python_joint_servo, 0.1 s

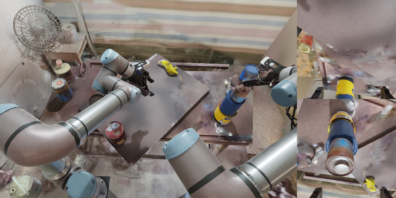R joints 32 -113 101 -88 -56 -70, 426 -463 439, 56 17 -81, -26 97 2, 87. L joints 60 -87 109 -138 -127 52, 480 -1 300, 0 -70 -71, 100 0 0, 87. Camera -122 34 1061, 57 -1 -82, 2 -100 3
right.servo_j([0.551, -1.965, 1.766, -1.538, -0.983, -1.214])
right.gripper.move(0.087)
left.servo_j([1.055, -1.518, 1.900, -2.406, -2.216, 0.911])
left.gripper.move(0.087)

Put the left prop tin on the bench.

right.gripper.move(0.088)
left.servo_j([1.204, -1.484, 1.863, -2.267, -2.229, 1.107])
left.gripper.move(0.088)
